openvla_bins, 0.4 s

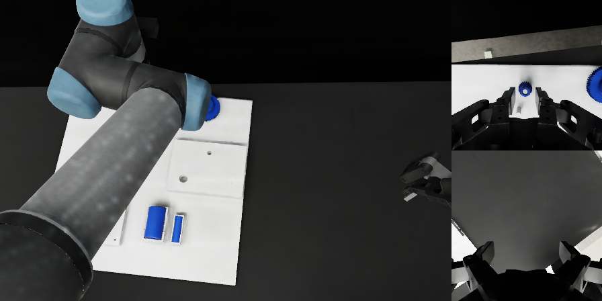R 271 82 545, 2 34 94, 77 59 -24, 85. L -174 -112 895, 0 35 94, 99 10 -4, 28. Camera 848, 0 -36 -93

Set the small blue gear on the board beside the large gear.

128 128 128 128 128 128 255 128 129 131 128 128 128 85
